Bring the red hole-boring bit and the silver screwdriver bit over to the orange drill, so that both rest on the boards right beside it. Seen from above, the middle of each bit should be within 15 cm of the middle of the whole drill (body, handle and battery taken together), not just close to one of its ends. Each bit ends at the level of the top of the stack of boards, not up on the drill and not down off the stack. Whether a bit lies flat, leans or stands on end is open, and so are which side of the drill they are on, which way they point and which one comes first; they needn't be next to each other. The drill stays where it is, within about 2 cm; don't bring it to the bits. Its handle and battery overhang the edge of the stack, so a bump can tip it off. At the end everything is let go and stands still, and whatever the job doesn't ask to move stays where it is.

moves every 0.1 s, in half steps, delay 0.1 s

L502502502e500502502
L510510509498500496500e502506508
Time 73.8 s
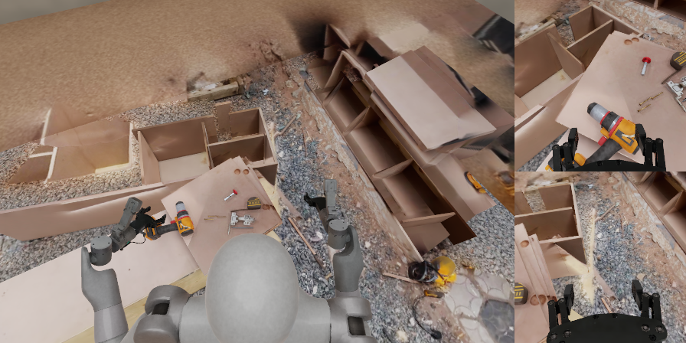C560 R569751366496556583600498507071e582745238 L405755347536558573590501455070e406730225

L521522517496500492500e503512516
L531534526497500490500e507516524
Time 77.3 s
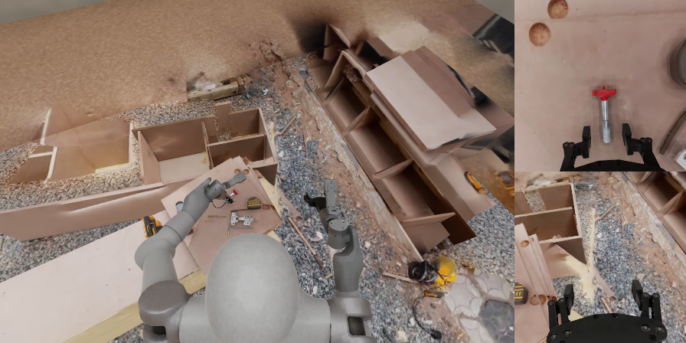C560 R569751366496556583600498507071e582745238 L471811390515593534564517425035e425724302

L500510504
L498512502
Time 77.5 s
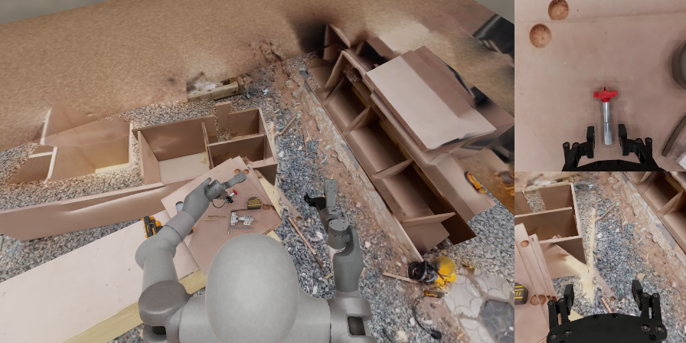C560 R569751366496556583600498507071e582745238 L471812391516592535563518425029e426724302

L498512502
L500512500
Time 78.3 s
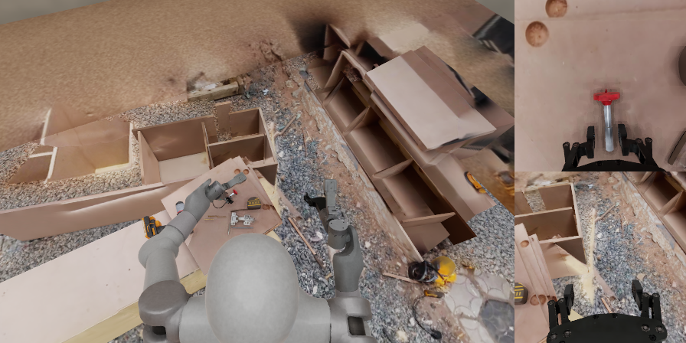C560 R569751366496556583600498507071e582745238 L471815392516592535563518425029e428725303

L500510496
L500512498
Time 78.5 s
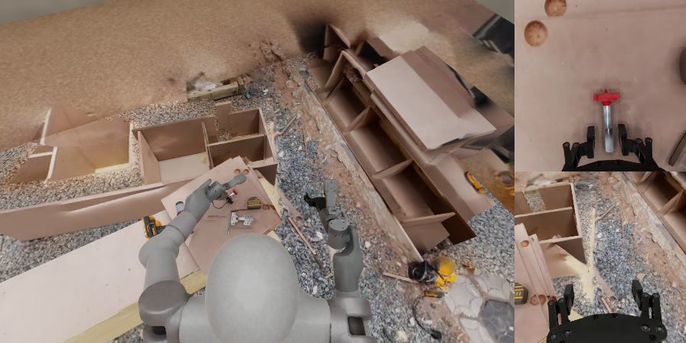C560 R569751366496556583600498507071e582745238 L471816392516592535563518425029e428725303

L498512498
L500500500
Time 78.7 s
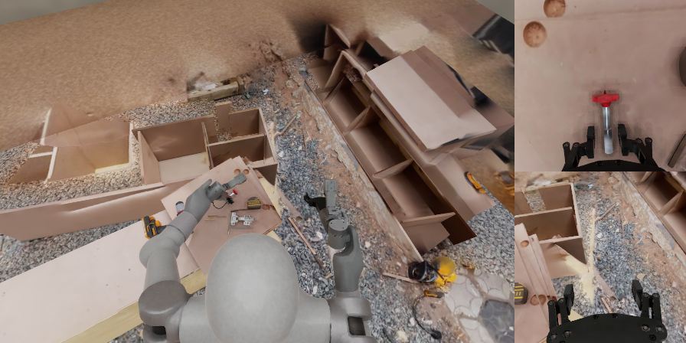C560 R569751366496556583600498507071e582745238 L471816392516592535563518425029e429725303

L500500500
hold
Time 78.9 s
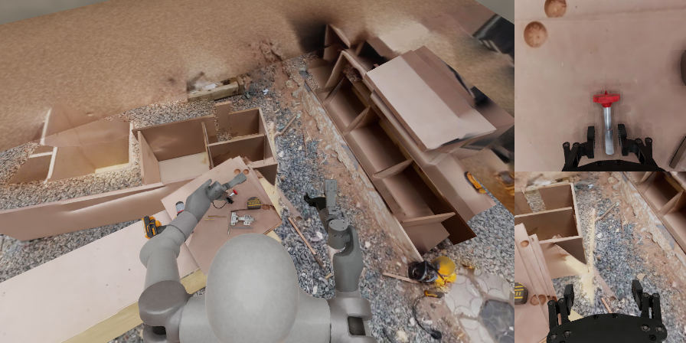C560 R569751366496556583600498507071e582745238 L471816392516592535563518425028e429725303

hold
L500506498500500500483
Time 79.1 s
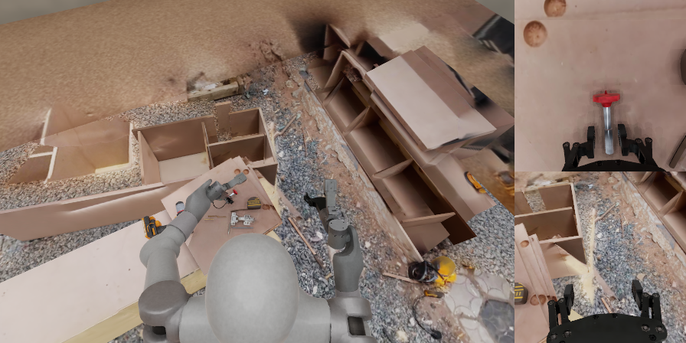C560 R569751366496556583600498507071e582745238 L471816392516592535563518425028e429725303

L500510498500500500483
L500508498500500500487
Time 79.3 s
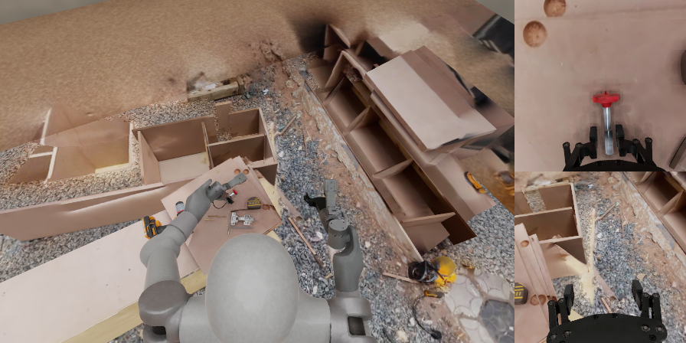C560 R569751366496556583600498507071e582745238 L471816392516592535563518425018e429725303

L498506498500500500495
L498504498500500500489
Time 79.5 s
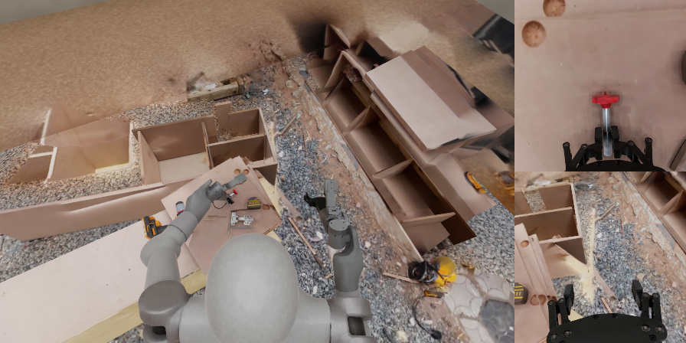C560 R569751366496556583600498507071e582745238 L471817392516592535563518425011e429725303

L498504498500500500491
L498504498500500500492
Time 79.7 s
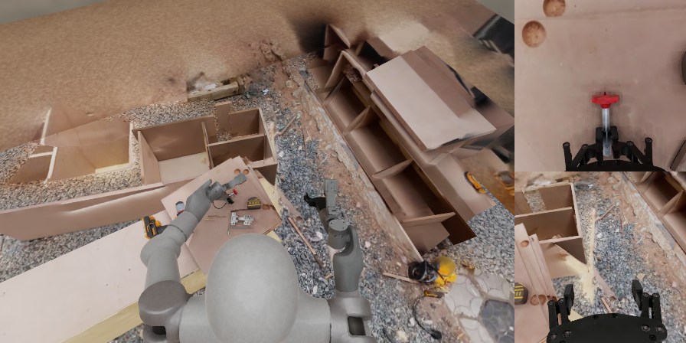C560 R569751366496556583600498507071e582745238 L471817392516592535563518425010e429725303

L498504498500500500492
L498502498500500500492
L498490498
L500476498
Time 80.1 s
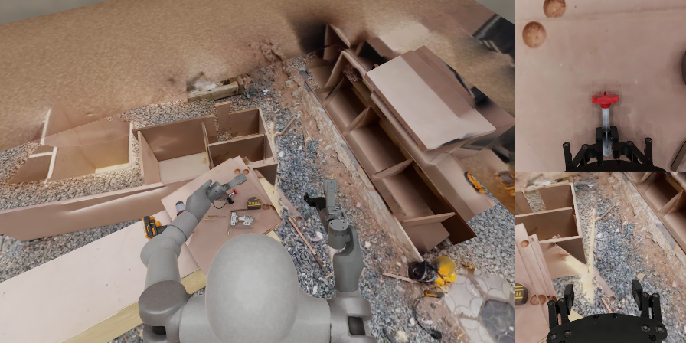C560 R569751366496556583600498507071e582745238 L471817392516592535563518425009e429725303

L494458500
L488446501
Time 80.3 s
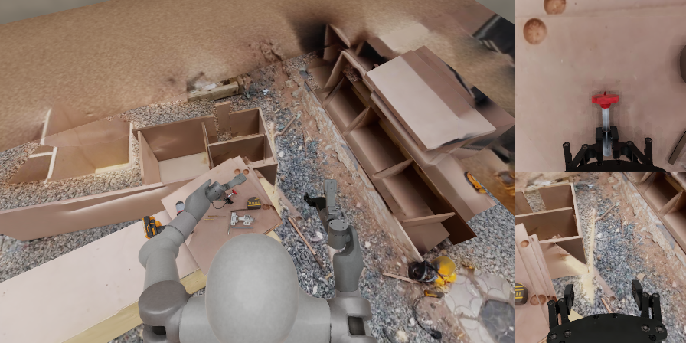C560 R569751366496556583600498507071e582745238 L470815391515592535563518425009e427725302

L490464503
L500482506
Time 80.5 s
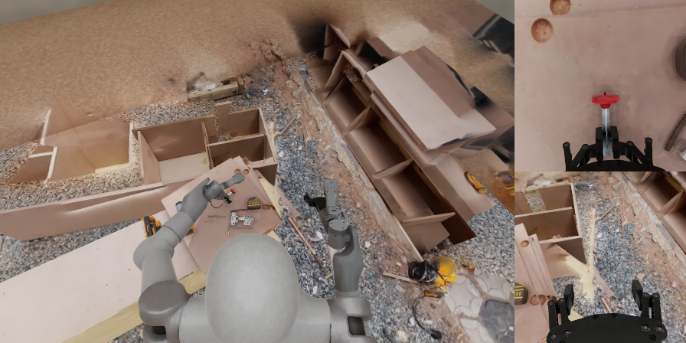C560 R569751366496556583600498507071e582745238 L468811391515593535563518425009e424724302

L506492504
L504494504
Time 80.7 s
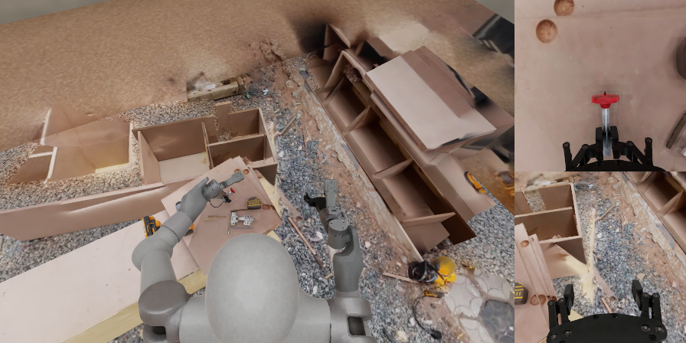C560 R569751366496556583600498507071e582745238 L468810391515592535563518425009e423724301

L504494504
L504494504
L504494502
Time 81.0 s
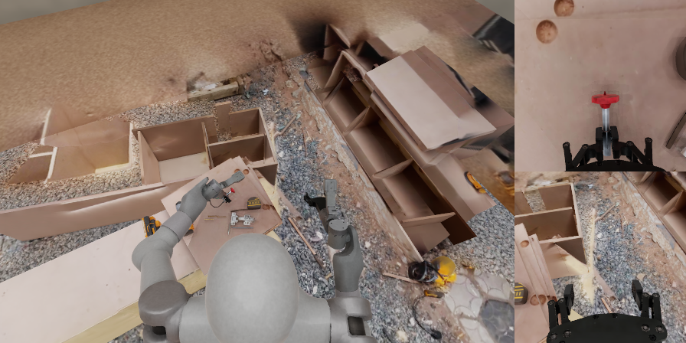C560 R569751366496556583600498507071e582745238 L468810391515592535563518425009e423723302

L502496502
hold
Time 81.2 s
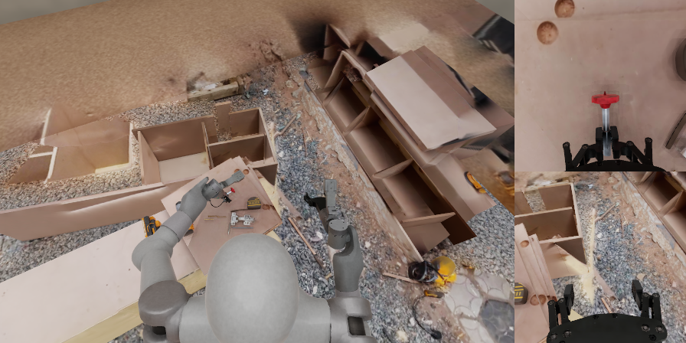C560 R569751366496556583600498507071e582745238 L468810391516592535563518425009e423723302

hold
hold
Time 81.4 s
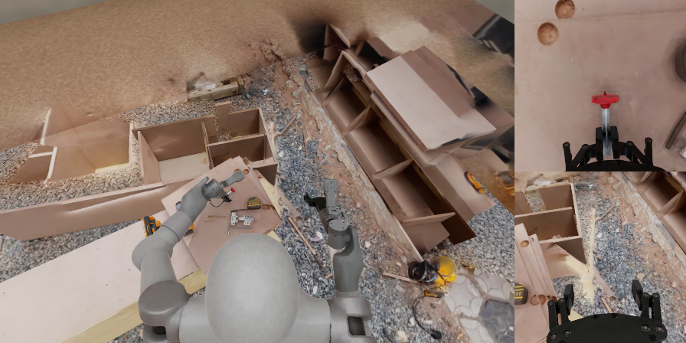C560 R569751366496556583600498507071e582745238 L469809391516592535563518425009e423723302

hold
L476494497
L454486491
L421480485
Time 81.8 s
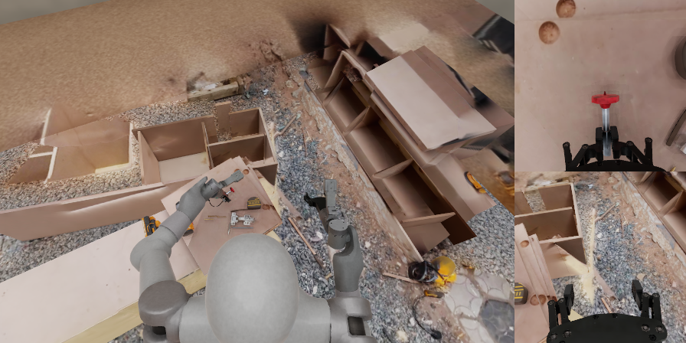C560 R569751366496556583600498507071e582745238 L466808391516592535563518425009e421723301

L403478480500496502492
L389478479500494502492
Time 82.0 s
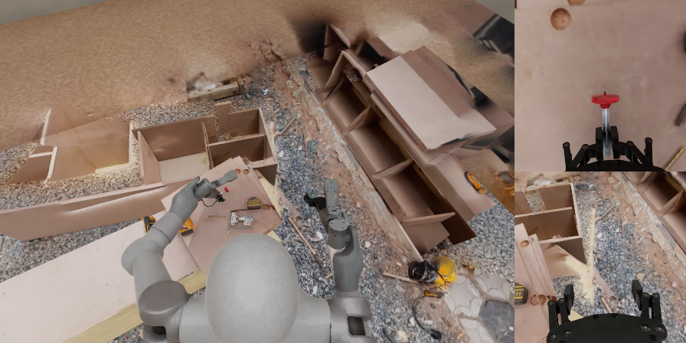C560 R569751366496556583600498507071e582745238 L458805390516592536564518425009e415721298

L391476478500496502492
L387476477500496502492
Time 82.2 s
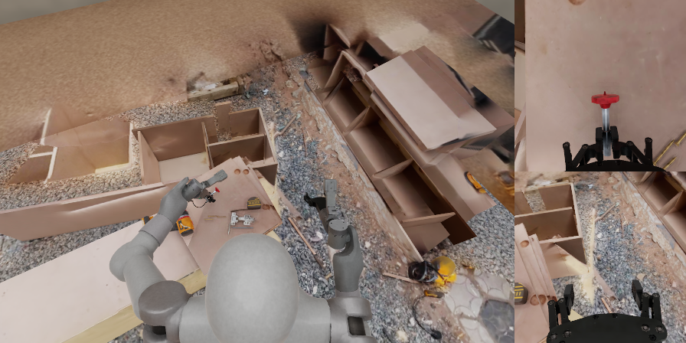C560 R569751366496556583600498507071e582745238 L446803388515592536565519426009e408718295

L387476479500494502492
L387478479502494502492
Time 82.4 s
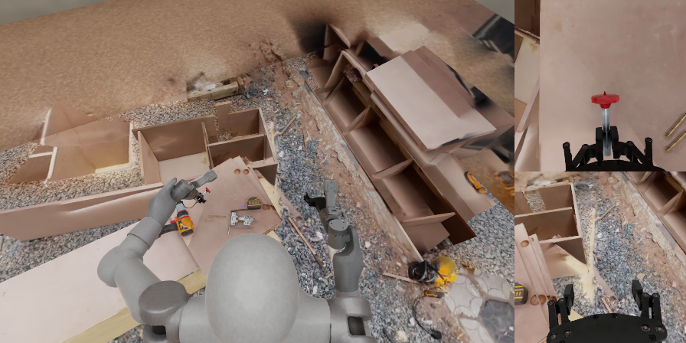C560 R569751366496556583600498507071e582745238 L435800386514592536566519427009e401715291

L389480479502496502492
L385490479500494502492
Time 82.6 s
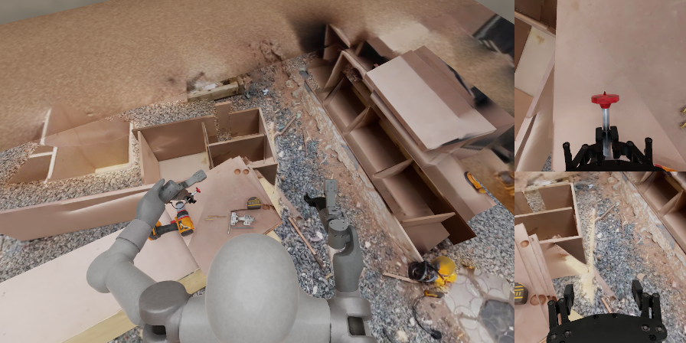C560 R569751366496556583600498507071e582745238 L424797384513592538567520429009e396712287

L385496481500494502492
L397514480498494502492
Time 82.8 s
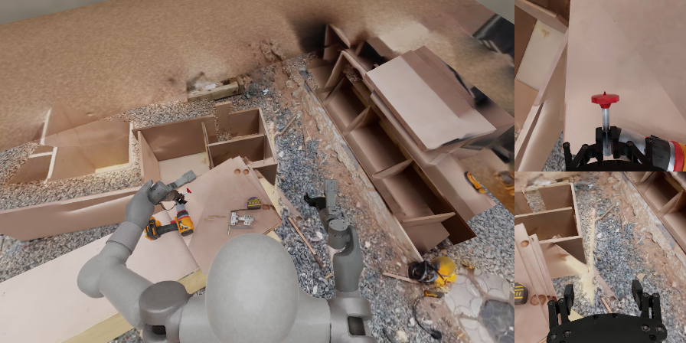C560 R569751366496556583600498507071e582745238 L413796383512592538568520430009e393709284

L413528483498494502492
L437546484
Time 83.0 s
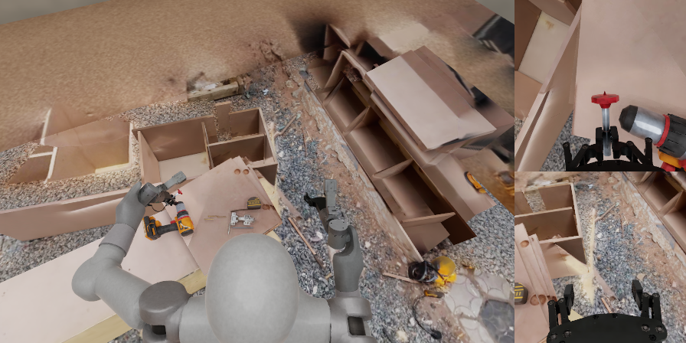C560 R569751366496556583600498507071e582745238 L405796382511592538569520431009e391708283

L449558485
L473568488498498502492
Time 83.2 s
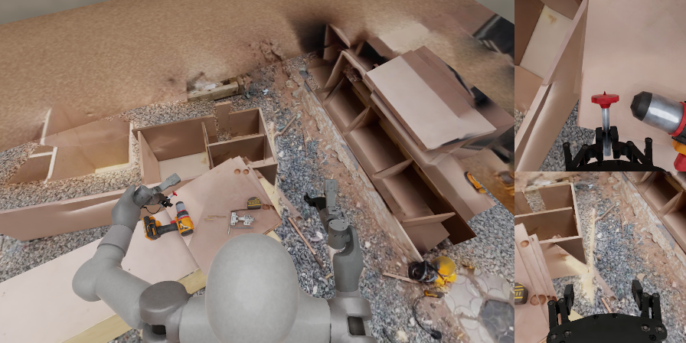C560 R569751366496556583600498507071e582745238 L397801381511592539570521432009e392709283

L484570493
L498562496
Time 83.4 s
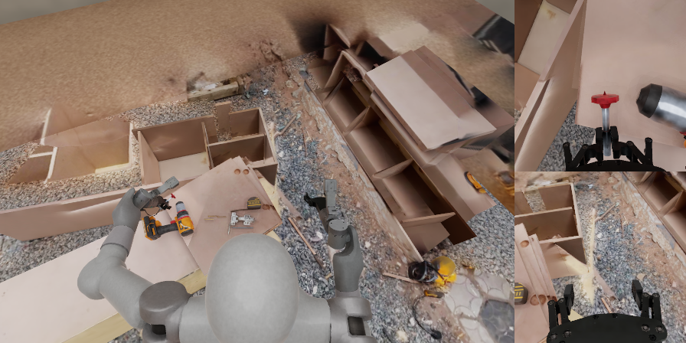C560 R569751366496556583600498507071e582745238 L395807380510592539570521432009e394712284

L502554496
L504540498
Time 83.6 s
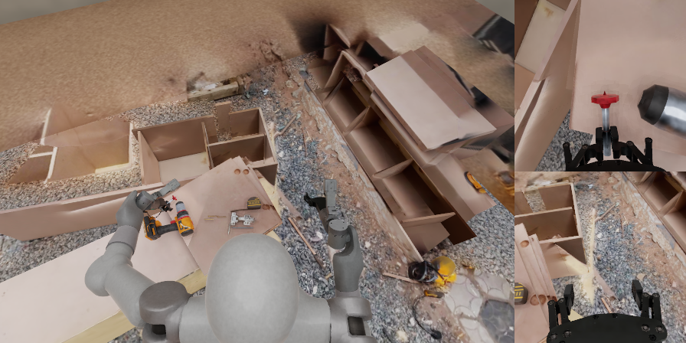C560 R569751366496556583600498507071e582745238 L395813380510592538571521432009e397714286

L502532496
L498520498
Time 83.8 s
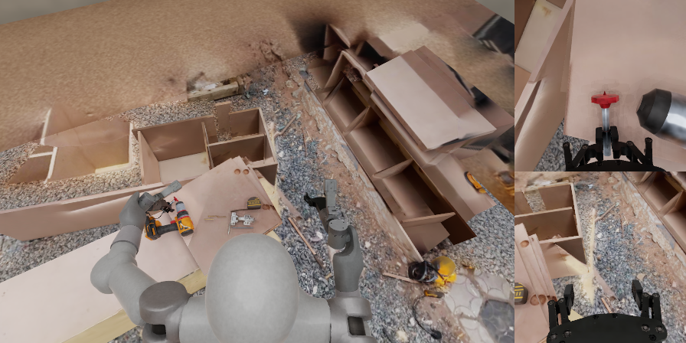C560 R569751366496556583600498507071e582745238 L395816380510592538571520432009e399716288

L498514498
L498508496500500502514
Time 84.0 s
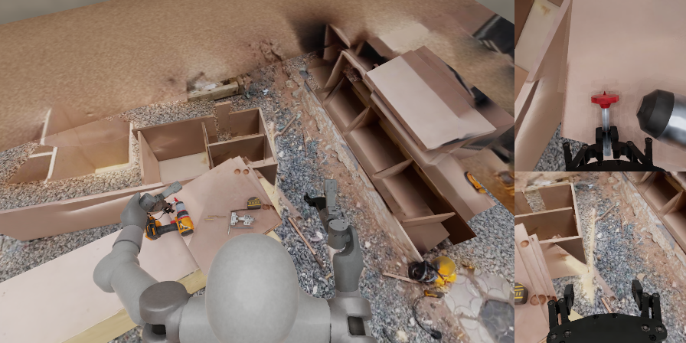C560 R569751366496556583600498507071e582745238 L395818380510592538571520432009e401717288

L498504498500500502505
L498504498
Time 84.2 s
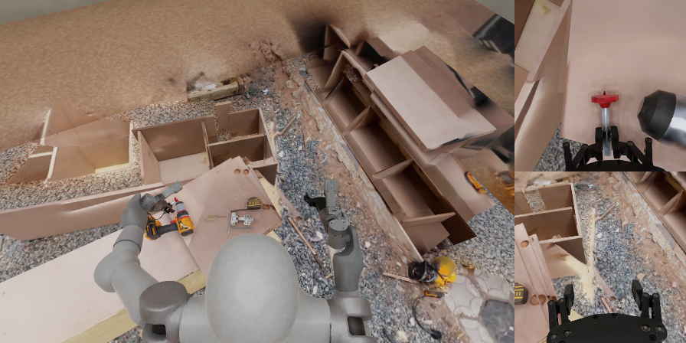C560 R569751366496556583600498507071e582745238 L395818381510592538571521432013e401717288

L498504496
L498504496
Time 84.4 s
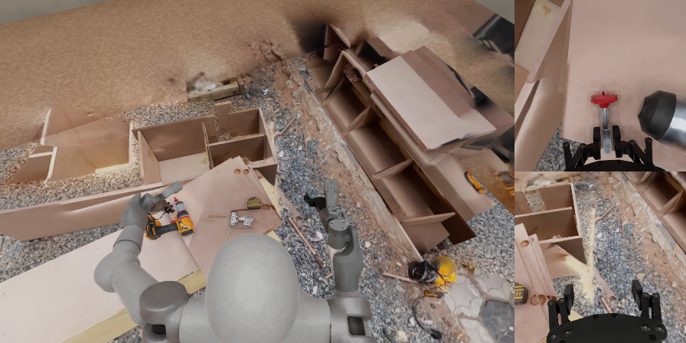C560 R569751366496556583600498507071e582745238 L395818381510592538571521432014e401717288

L498504496
L498504496
L498498498500500500512
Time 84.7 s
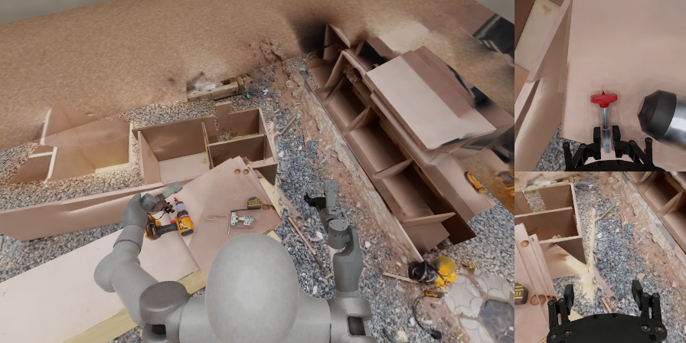C560 R569751366496556583600498507071e582745238 L395818381510592538571521432014e401717288

L500494498500500500512
L500494498500500500508
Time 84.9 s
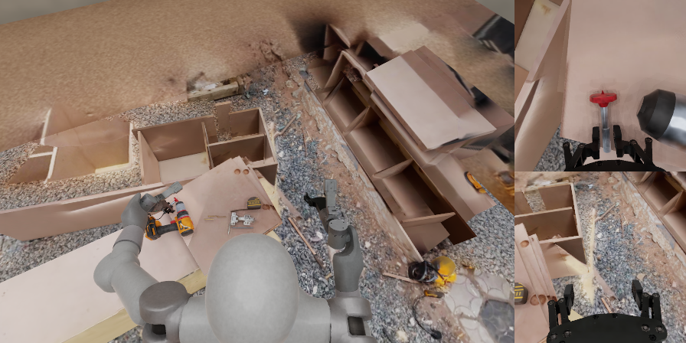C560 R569751366496556583600498507071e582745238 L395818380509592538570521432020e401717288

hold
hold
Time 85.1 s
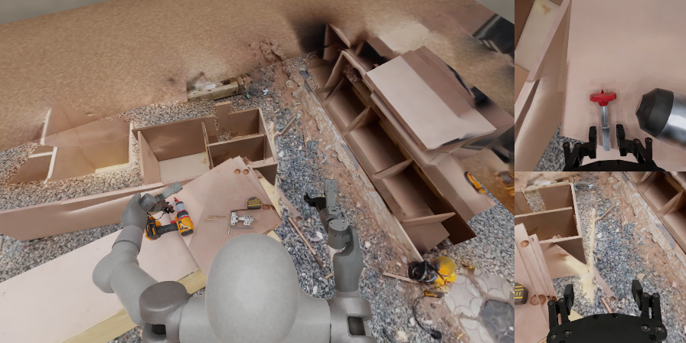C560 R569751366496556583600498507071e582745238 L395818380509592538570521432024e400717288

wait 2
L498486498
L496472494
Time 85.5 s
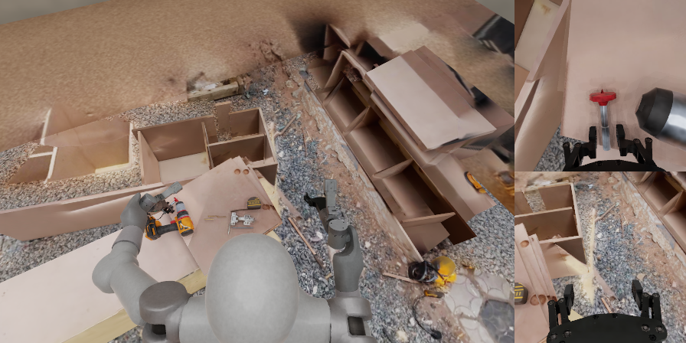C560 R569751366496556583600498507071e582745238 L395818380509592538570521432024e400717288

L497452490
L501442484
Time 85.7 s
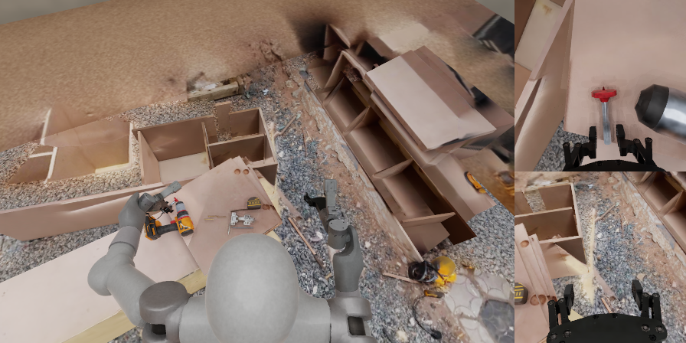C560 R569751366496556583600498507071e582745238 L395814379509592538571521432024e397714285

L511430481500496498500
L519422477500494496500
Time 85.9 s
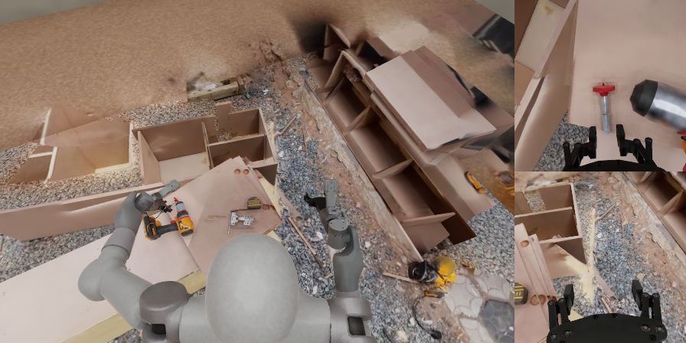C560 R569751366496556583600498507071e582745238 L395809378509592538571521432024e394712283

L535430476502492496500
L544442475502486496500
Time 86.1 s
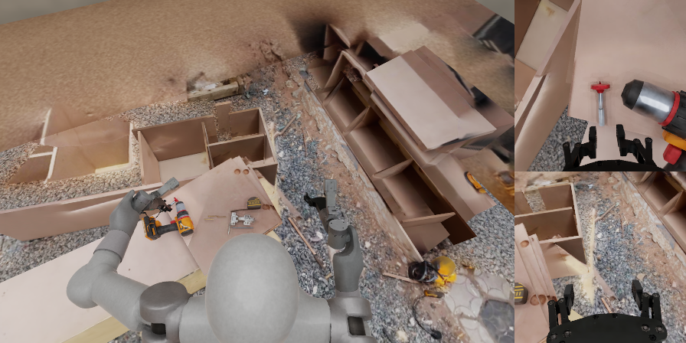C560 R569751366496556583600498507071e582745238 L398800375509592539574520436024e389707277

L566462468500486492500
L576472466502484492500
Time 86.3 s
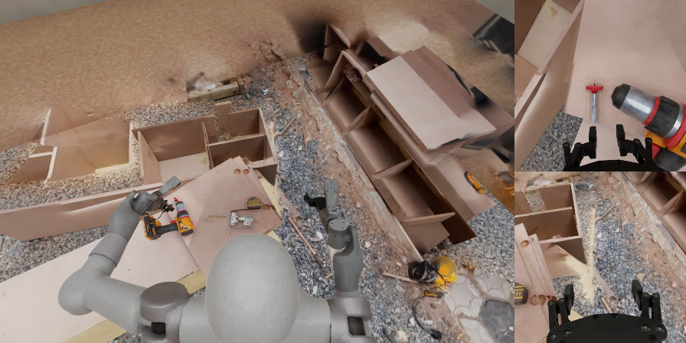C560 R569751366496556583600498507071e582745238 L403794372509591540578519440024e386705273

L592490461500482492500
L605502460501480490500
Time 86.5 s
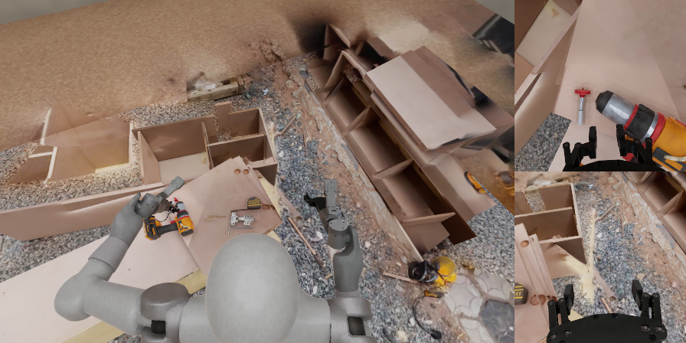C560 R569751366496556583600498507071e582745238 L410792369508591541583517446024e385706270

L611516460501480488500
L611524458501480490500
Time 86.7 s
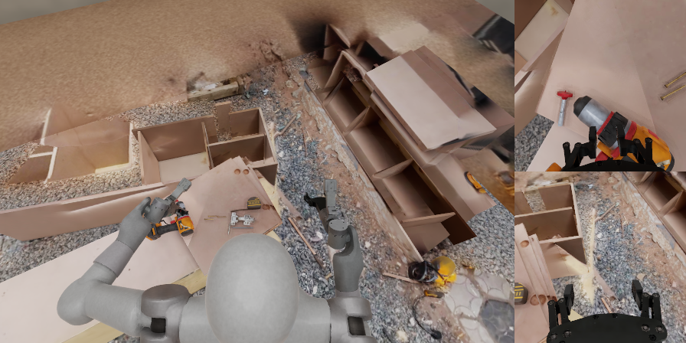C560 R569751366496556583600498507071e582745238 L421792365507590542587515454024e387710268

L609530456501480490500
L609532456501480488500e539564482
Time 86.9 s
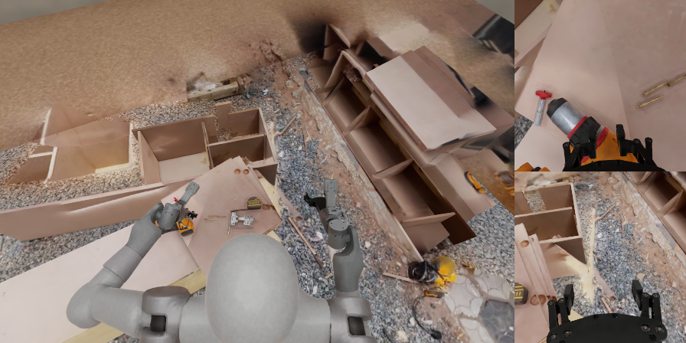C560 R569751366496556583600498507071e582745238 L431795362506590544591513461024e390716266

L605536456501478488500e543560483
L603536458501478488500
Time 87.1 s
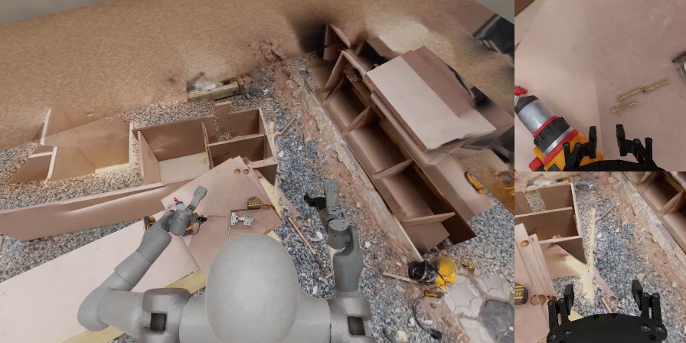C560 R569751366496556583600498507071e582745238 L441798358506589545595510469024e394723264

L607540452499480488500
L603538454501480488500
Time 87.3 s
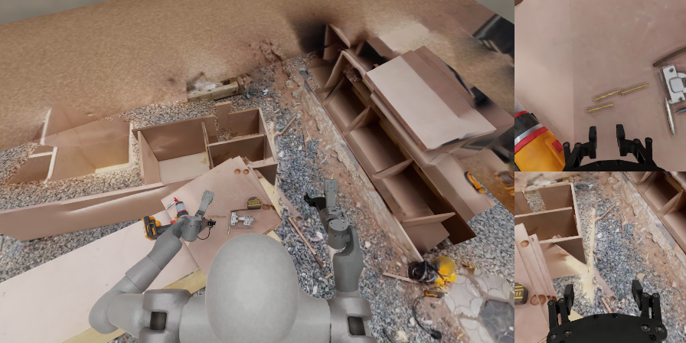C560 R569751366496556583600498507071e582745238 L451802353505589546597506477024e400730262

L595534458501484490500
L585532459498490492500
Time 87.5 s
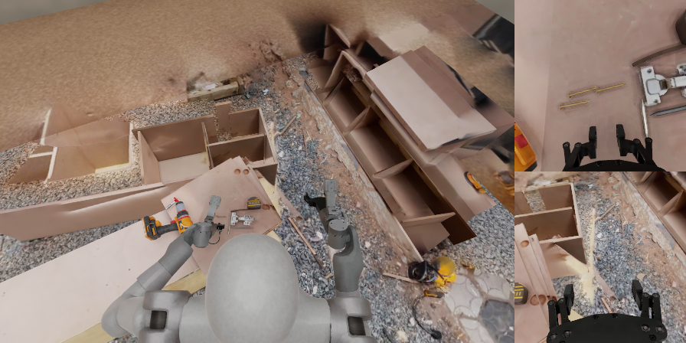C560 R569751366496556583600498507071e582745238 L461805349505588547599503484024e406736259

L564524472498494496500
L545520479
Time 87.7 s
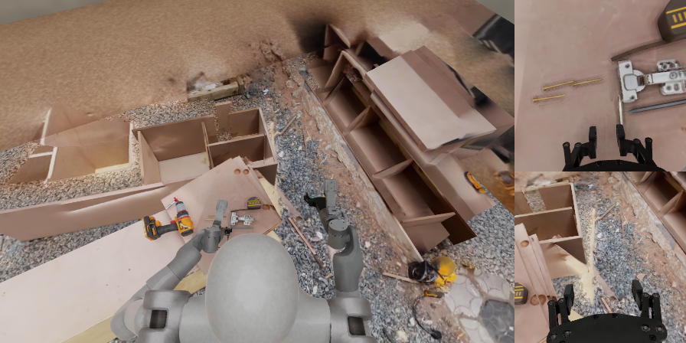C560 R569751366496556583600498507071e582745238 L469808346505588547599501487024e411739258

L525510489
L508504494
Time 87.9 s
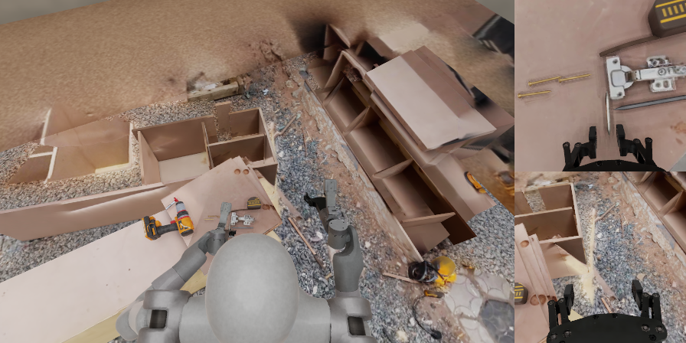C560 R569751366496556583600498507071e582745238 L472809344505588546599500488024e414741257

hold
hold
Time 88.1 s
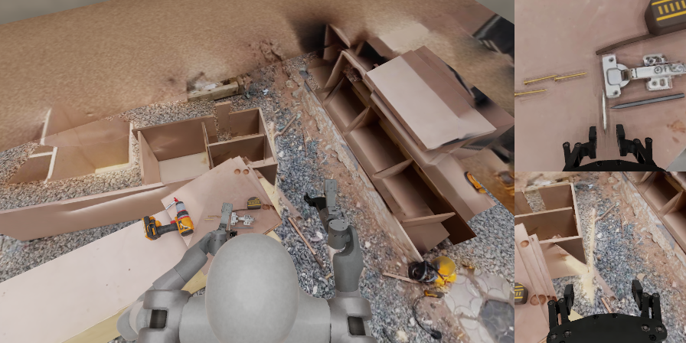C560 R569751366496556583600498507071e582745238 L473809344505589546599500488024e414742257

L500514508
L501526518
L503528516
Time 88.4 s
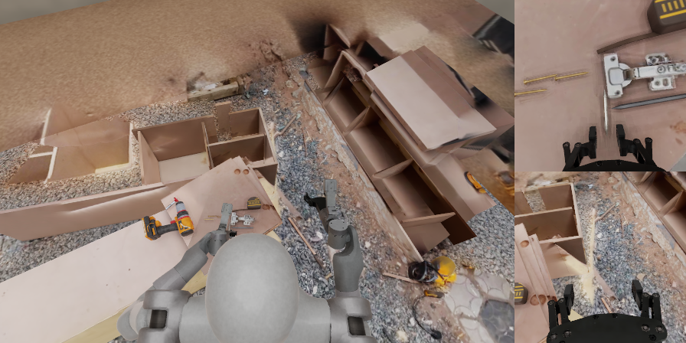C560 R569751366496556583600498507071e582745238 L473811344505589546599500488024e415742258

L503524514
L502520506
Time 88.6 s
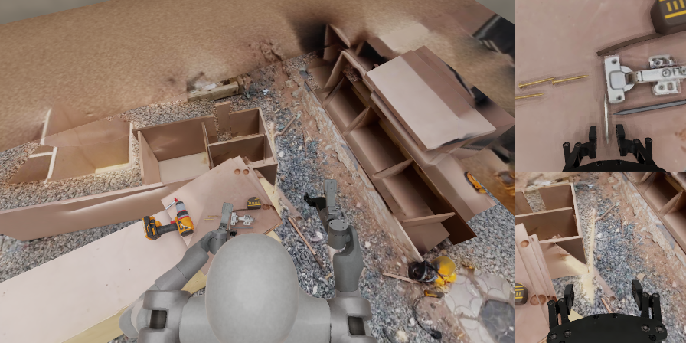C560 R569751366496556583600498507071e582745238 L473814346505589546599501488024e416742259

L502516504
L502510502502502498484
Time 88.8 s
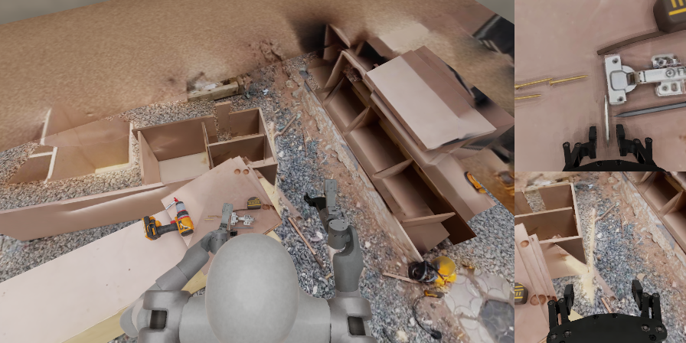C560 R569751366496556583600498507071e582745238 L473816346505589546599501488024e416742259

L502506504502502498484
L498506502500500502488
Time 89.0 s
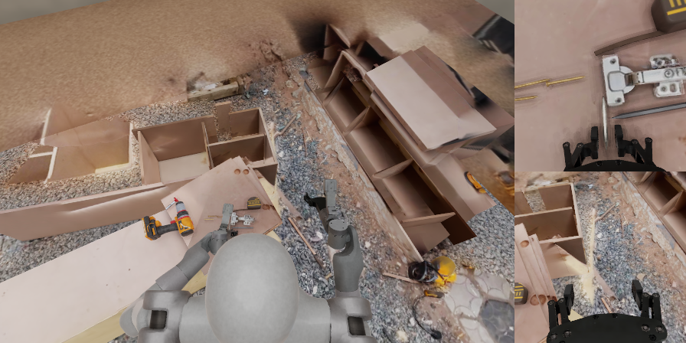C560 R569751366496556583600498507071e582745238 L473817346506588547599500488015e416742259

hold
L500502502500500500493
